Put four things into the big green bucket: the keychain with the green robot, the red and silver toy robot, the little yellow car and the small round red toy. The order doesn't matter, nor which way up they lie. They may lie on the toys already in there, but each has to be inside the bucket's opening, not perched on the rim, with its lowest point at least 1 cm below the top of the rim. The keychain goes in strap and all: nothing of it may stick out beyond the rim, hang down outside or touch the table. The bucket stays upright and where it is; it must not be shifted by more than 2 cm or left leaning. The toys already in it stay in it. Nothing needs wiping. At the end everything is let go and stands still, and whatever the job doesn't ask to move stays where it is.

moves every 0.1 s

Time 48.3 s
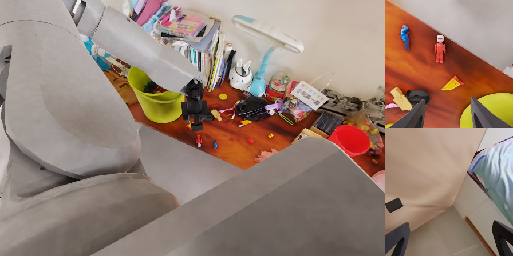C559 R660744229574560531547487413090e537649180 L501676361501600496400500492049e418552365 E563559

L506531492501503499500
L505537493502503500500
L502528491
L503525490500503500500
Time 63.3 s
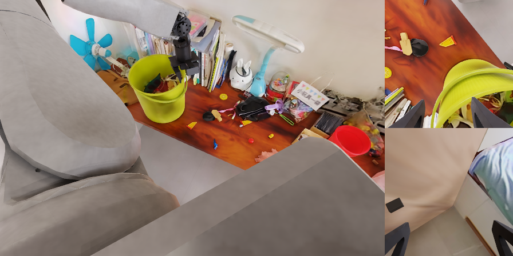C559 R657744235573560532548487413090e535649184 L488644396505599484407499463049e403534362 E563559

L533508483
L524504487
L526508485500501500500
L528512486
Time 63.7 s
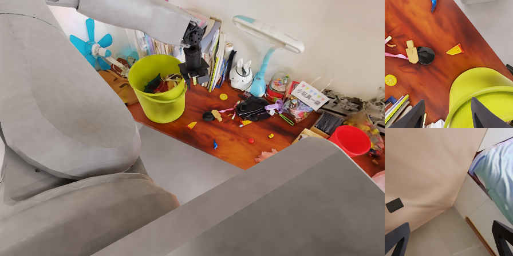C559 R657744235573560532548487413090e535649184 L497648391505599486407499462049e407539365 E563559

L532514484501500500500
L525509486
L522512488501501500500
L525515489
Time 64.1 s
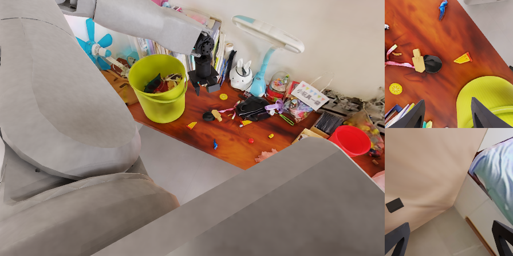C559 R657744235573560532548487413090e535649184 L506654387504599488407499462049e413546368 E563559

L529519486
L523514487500500500500
L522514488
L524517489
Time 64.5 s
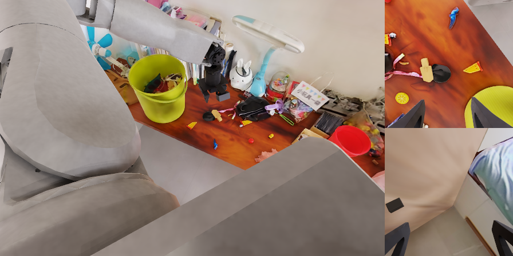C559 R657744235573560532548487413090e535649184 L515660383504599489407500462049e419554371 E563559

L528521488501500500500
L522515488
L522514488
L523518488501500500500
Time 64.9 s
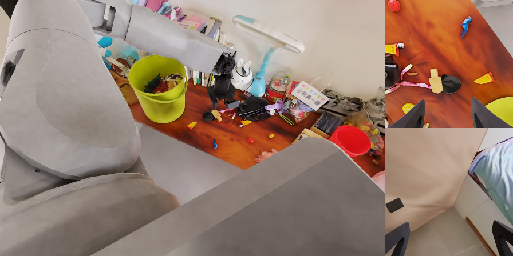C559 R657744235573560532548487413090e535649184 L524667380504599490407500462049e426562373 E563559

L527522488
L521516487
L522515486500500500500
L524518488
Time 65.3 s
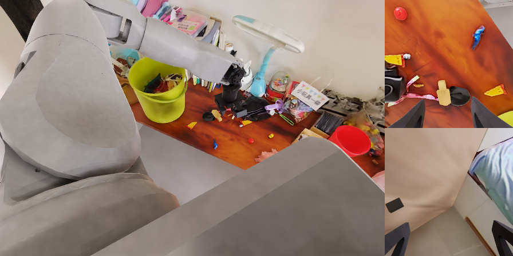C559 R657744235573560532548487413090e535649184 L532674376504600492408501462049e434570373 E563559

L527522488
L521515488
L522514488501500500500
L524517488
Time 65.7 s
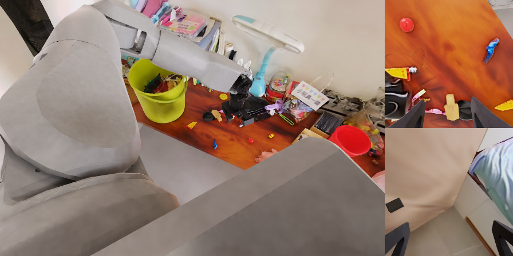C559 R660744229574560531547487413090e537649180 L545682368503600493407500462049e446578369 E563559

L528521488e531518499
L522514487e523512499
L525510489501501500500
L531511491
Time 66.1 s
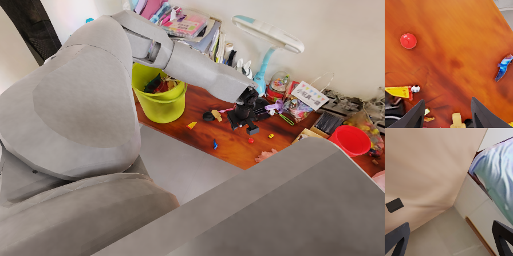C559 R660744229574560531547487413090e537649180 L552690363502600494407500462049e455585368 E563559

L531519490
L522514487500500500500
L520513487
L521512489
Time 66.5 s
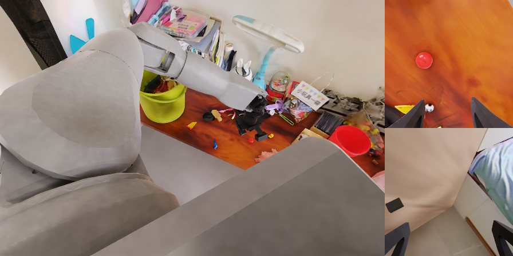C559 R660744229574560531547487413090e537649180 L560696359502600494407500462049e463591366 E563559

L520513493501499500500
L517511493
L514508492
L511505494501500500500
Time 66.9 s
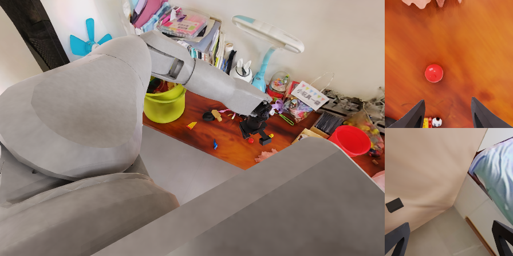C559 R660744229574560531547487413090e537649180 L565701357502600495408500461049e469595364 E563559

L509504496
L508503498
L509502498
L509502498
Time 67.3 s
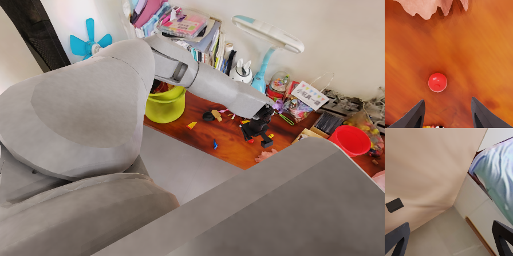C559 R660744229574560531547487413090e537649180 L568704356501600496408499461049e471597363 E563559

L509502498
L508501498
L506499499
L504497500
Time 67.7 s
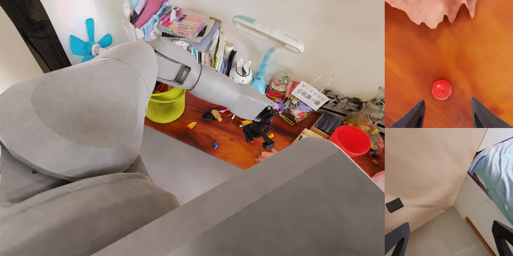C559 R660744229574560531547487413090e537649180 L569705355501600496408499461049e473599362 E563559

L503496501
L502497501
L502497501
L503496501
L502497501
L502497501
hold
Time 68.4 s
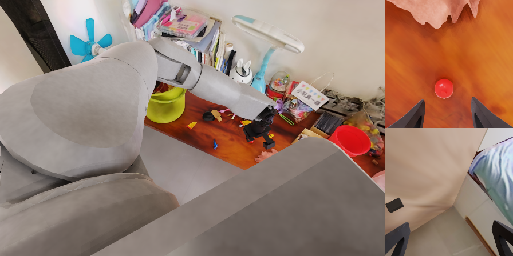C559 R660744229574560531547487413090e537649180 L570705355502600496408500461049e474599362 E563559

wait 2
L501503500
L502507499
L503509499
L502510497
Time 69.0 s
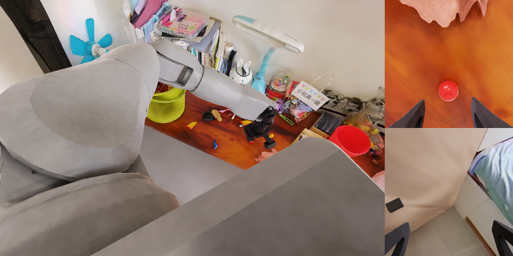C559 R660744229574560531547487413090e537649180 L571707356502600497408500461049e475600361 E563559

L501509498
L499509499
L498508500
L497509500
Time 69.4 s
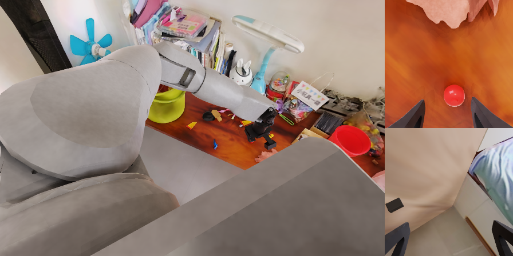C559 R660744229574560531547487413090e537649180 L573709357503600497408501461049e477601360 E563559

L497509500
L497507499
L498504498
L499502498
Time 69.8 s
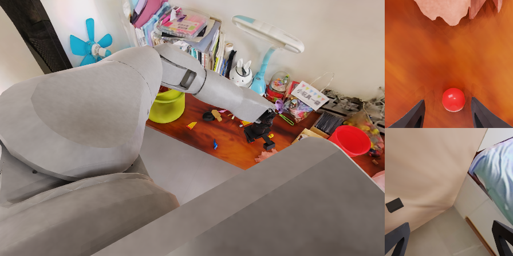C559 R660744229574560531547487413090e537649180 L572711357502600497408501461049e477602360 E563559

L498501499
L498501498
L498501499
L498500499
L498500499
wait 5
L500501500
L500503500
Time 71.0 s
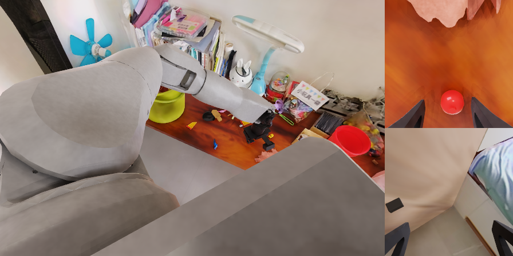C559 R660744229574560531547487413090e537649180 L572712357502600497408501461049e477602359 E563559

L500502500500500500495
L500501499500500501495
L501499499500500500490
L501498499500500500490
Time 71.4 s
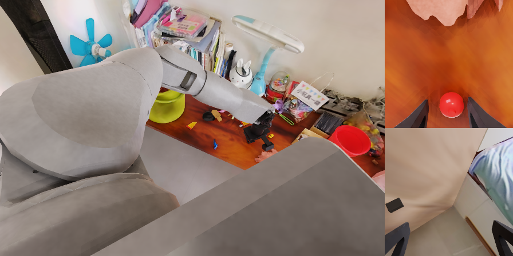C559 R660744229574560531547487413090e537649180 L572713357502600497408501461039e477603359 E563559

L501498499500500500490
L501498500500500500490
L500498500500500500490
L501498500500500500490
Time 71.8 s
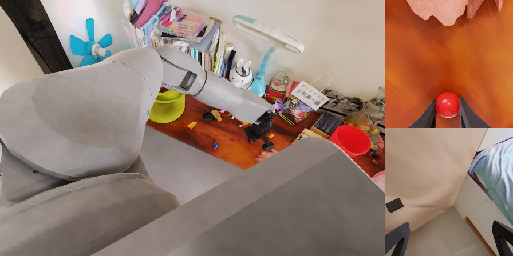C559 R660744229574560531547487413090e537649180 L572713357502600497408501461024e477603359 E563559

L500498500500500500490
L501498500500500500490
L500498500500500500495
L500498500500500500495
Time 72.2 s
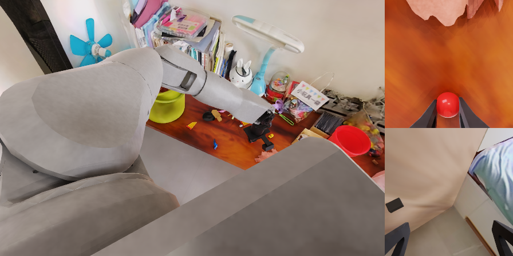C559 R660744229574560531547487413090e537649180 L572713357502600497408501461023e477602359 E563559

L499493504500500500495
L498487509500500500505
L498479508
L497474506
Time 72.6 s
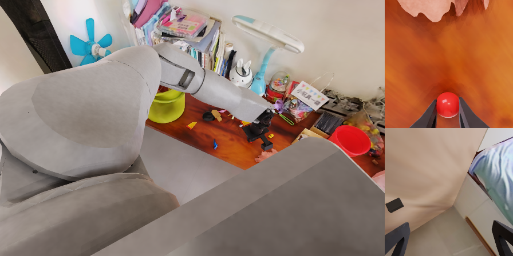C559 R660744229574560531547487413090e537649180 L570710357501600496408499462023e476601360 E563559

L502473501
L504475495
L503485495
L500493498
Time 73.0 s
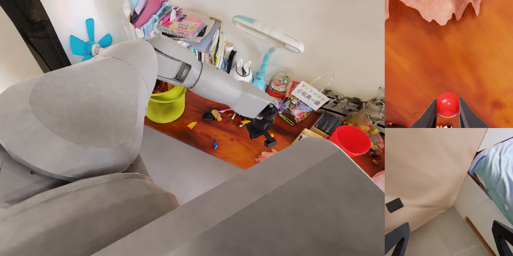C559 R660744229574560531547487413090e537649180 L571703356502600496408500462023e474598363 E563559

L500498500
hold
hold
L499498500
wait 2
L490489505
L480480510
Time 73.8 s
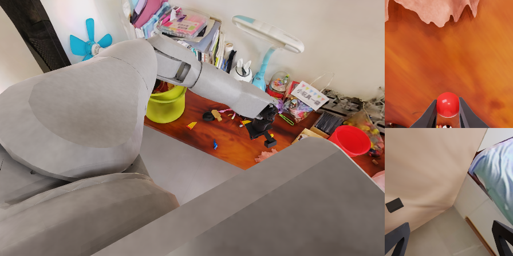C559 R660744229574560531547487413090e537649180 L569701355501600496407500462023e472596363 E563559

L467470518499500500500
L460463526499499499500
L456460529499500499500
L453460528498500500500
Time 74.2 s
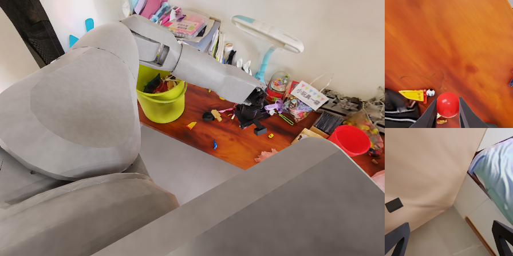C559 R660744229574560531547487413090e537649180 L555688363502600494408500462023e457585368 E563559

L453461524
L455461523498500499500
L456460523
L455460524499500499500
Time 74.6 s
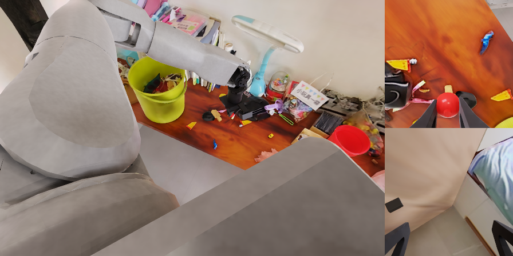C559 R660744229574560531547487413090e537649180 L540673371504600491407500462023e441570370 E563559

L454460524499500499500
L454460524498500500500
L455460524498500500500
L456460524
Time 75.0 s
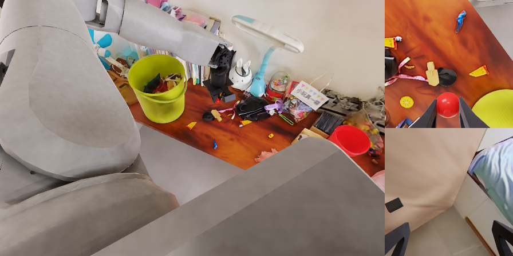C559 R660744229574560531547487413090e537649180 L523659379504599488407499463023e426555368 E563559

L455462525499500499500
L453465525499501499500
L457473523
L462479520499500500500
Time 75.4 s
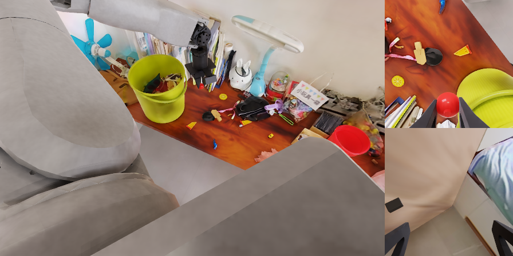C559 R660744229574560531547487413090e537649180 L506647389505599486407500464023e414542362 E563559

L467483517
L479489510
L477492511499499499500
L472492513
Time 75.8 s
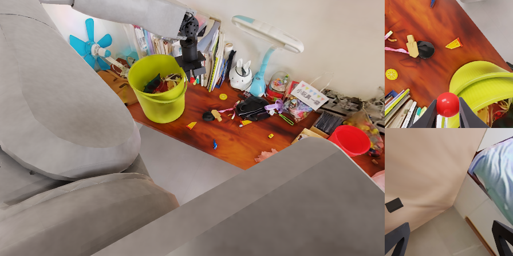C559 R660744229574560531547487413090e537649180 L498643392506598484406500465023e409537359 E563559

L466492516499500499500
L474492515e488492491
L475494515500500500500e489494492
L475495516
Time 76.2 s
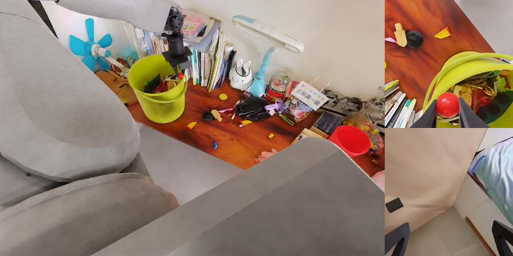C559 R660744229574560531547487413090e537649180 L486642398506598483406499465023e404533355 E563559

L471494517499501498500
L477496512
L472498514
L471500514499500500500
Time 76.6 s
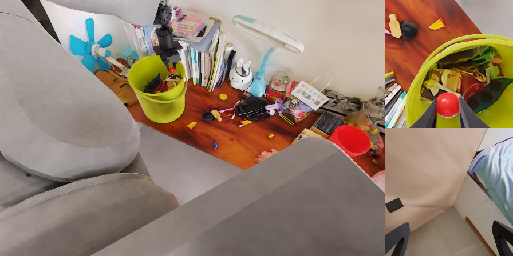C559 R660744229574560531547487413090e537649180 L477640404507598482406501465023e401531353 E563559

L467500516498500500500
L476501510
L478508510
L476517511499500499500
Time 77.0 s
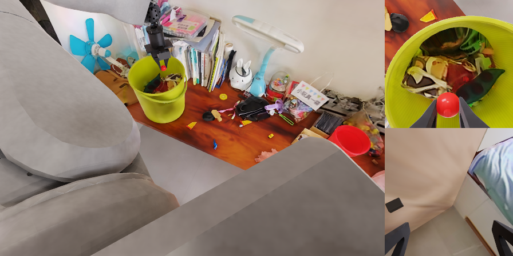C559 R660744229574560531547487413090e537649180 L467642408508598481406501465023e401530352 E563559

L473522512
L479530509
L493534504
L500538500
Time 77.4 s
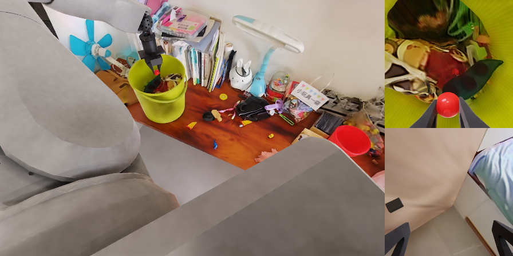C559 R660744229574560531547487413090e538649180 L459654413507598481407500464023e403534354 E563559

L503526497
L501524496
L501524498
L499524501
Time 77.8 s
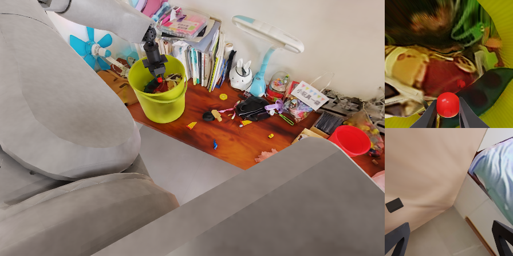C559 R660744229574560531547487413090e538649180 L460664412508598480406501465023e406538358 E563559

L498522499
L501517497
L502513498
L501511499
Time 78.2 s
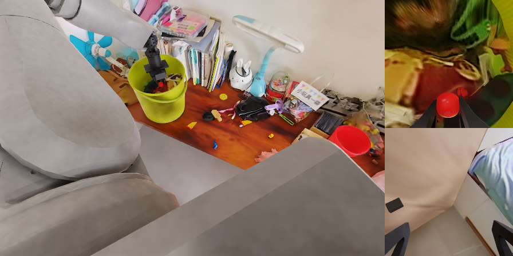C559 R660744229574560531547487413090e538649180 L461670412508598480406500465023e409542359 E563559

L499509499
L499508498
L500508498e507499504
L499508499e507500505
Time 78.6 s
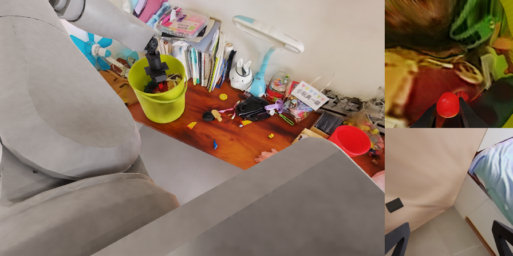C559 R660744229574560531547487413090e538649180 L461673412508598480406500465023e410543360 E563559

L497510497
L495508496499500501519
L497504496499501500519
L500500499499501499513
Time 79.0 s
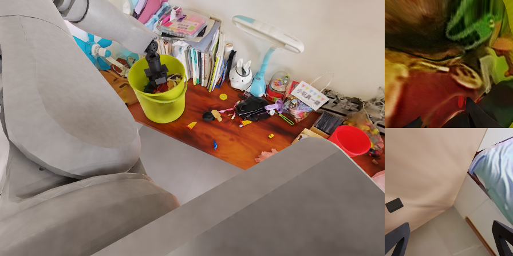C559 R660744229574560531547487413090e538649180 L460675411507598479406500465039e412544361 E563559

hold
hold
L501500498
L501499498
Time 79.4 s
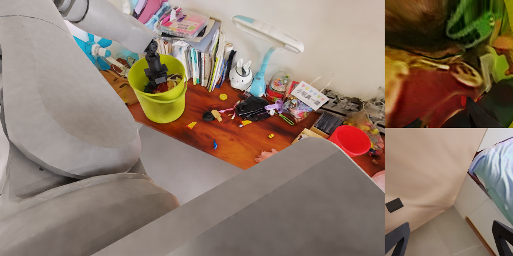C559 R660744229574560531547487413090e538649180 L460675412507597479406500466040e411543361 E563559

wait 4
L499484503
L498470505
L497452509
L492441513
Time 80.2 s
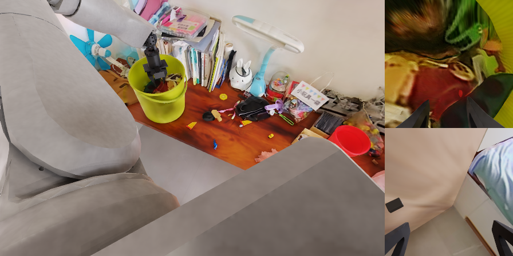C559 R660744229574560531547487413090e538649180 L459665411507597477406499467040e409538359 E563559

L498436513
L503436511
L516455500502499500514
L525472492502498500514
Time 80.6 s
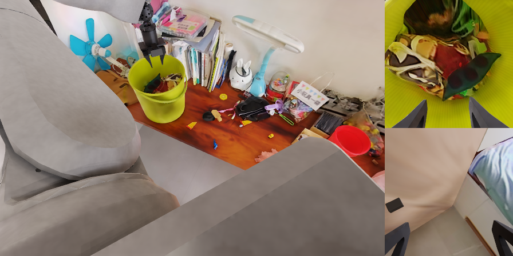C559 R660744229574560531547487413090e538649180 L462644416507598481407500464048e404529355 E563559

L533482486501499500508
L535490483
L534495485501499501500
L537498484
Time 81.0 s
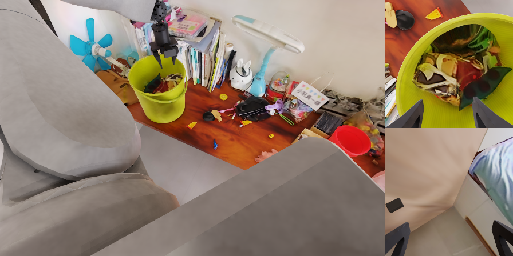C559 R657744235573560532548487413090e535649184 L469641414507598482407499462053e400530359 E563559

L525499487
L526499488500500500500
L529498487501499501500
L535498485
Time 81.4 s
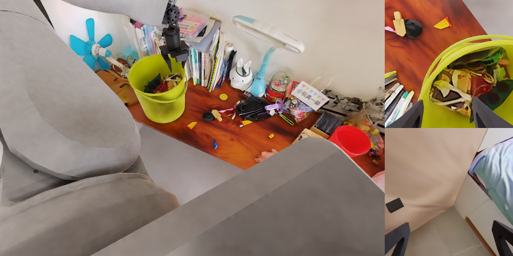C559 R657744235573560532548487413090e535649184 L480641409506598483408499461053e402533361 E563559

L527498488501500499500
L526501486
L528500487501498501500
L534500486
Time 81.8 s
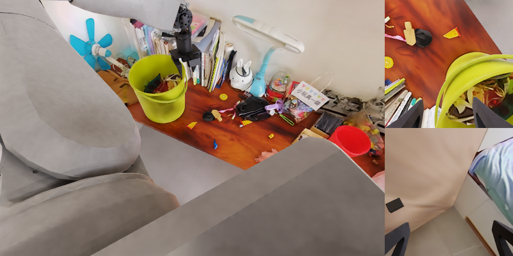C559 R657744235573560532548487413090e535649184 L490642404506599484409499459053e405537363 E563559

L528499489
L528502486
L529504488501499501500
L533506486
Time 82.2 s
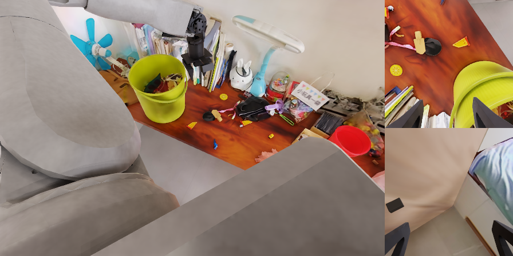C559 R657744235573560532548487413090e535649184 L501644400506599485409499459053e410542366 E563559

L527503489
L526506488500500500500
L528509489
L534511487502499501500
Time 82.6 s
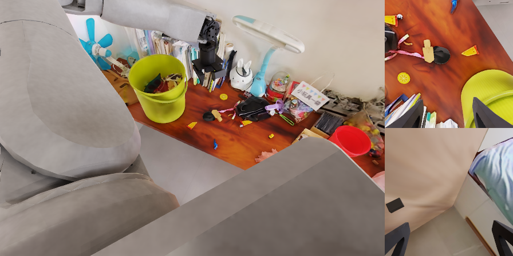C559 R657744235573560532548487413090e535649184 L511647396505599486409499458053e415548369 E563559

L527507489
L525509489
L526512490
L531516489501498500500
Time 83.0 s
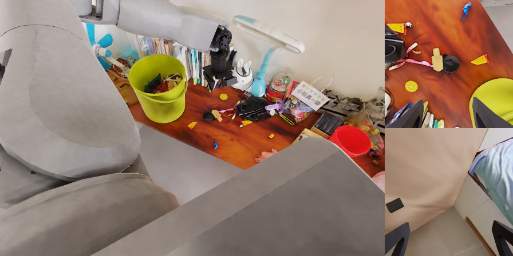C559 R657744235573560532548487413090e535649184 L521652392505599487410499457053e422556372 E563559

L525511490
L524512489
L526515491501499501500
L530519492
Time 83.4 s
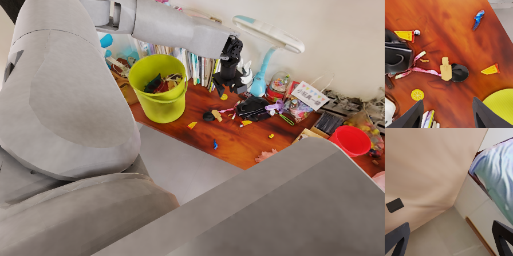C559 R657744235573560532548487413090e535649184 L531658389505599489410499456053e429563374 E563559

L524513490
L524513489
L525516490501499500500
L530519492
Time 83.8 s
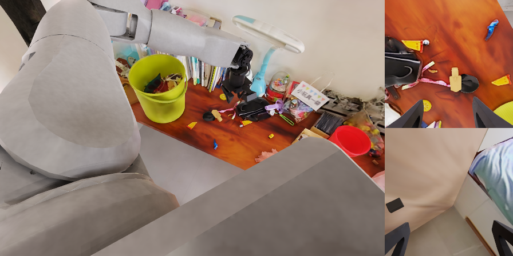C559 R657744235573560532548487413090e535649184 L540665386505599489411499455053e438570374 E563559

L523514491
L524514489500500500500
L527516490501499500500e527512500
L530519492502498501500e531515500
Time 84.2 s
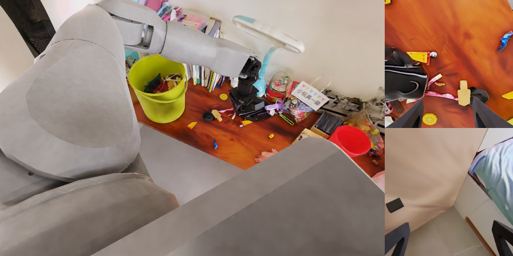C559 R657744235573560532548487413090e535649184 L548674382503599490411498454053e446577374 E563559

L525509493
L529506492
L528514490501500500500
L530519492
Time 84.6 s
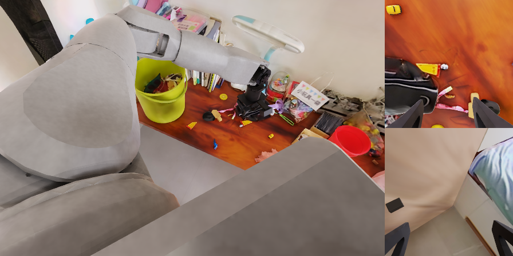C559 R660744229574560531547487413090e537649180 L562679375503600492411499454053e460583370 E563559

L524512491
L524513489500499500500
L526516490
L530520492502498500500
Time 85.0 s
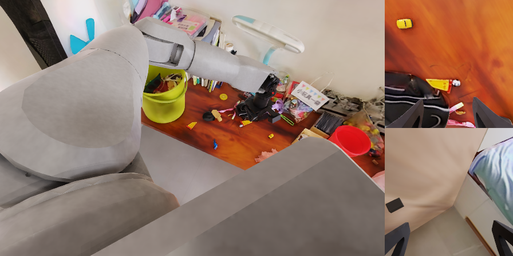C559 R660744229574560531547487413090e537649180 L572686372503600492412499453053e470589367 E563559

L522513491
L524512489
L527515490501499500500
L531519492
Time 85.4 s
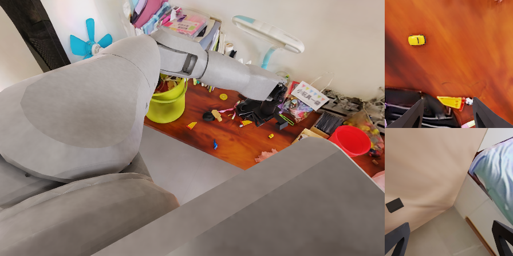C559 R660744229574560531547487413090e537649180 L581693369503600493412500452053e479595364 E563559

L522512492
L522511489501500501500
L523511491
L522512496
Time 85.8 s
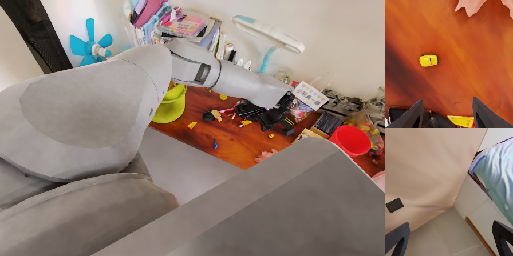C559 R660744229574560531547487413090e537649180 L588699365502600495413499451053e488599359 E563559

L519509493
L515506494500499500500
L512504496
L511503498
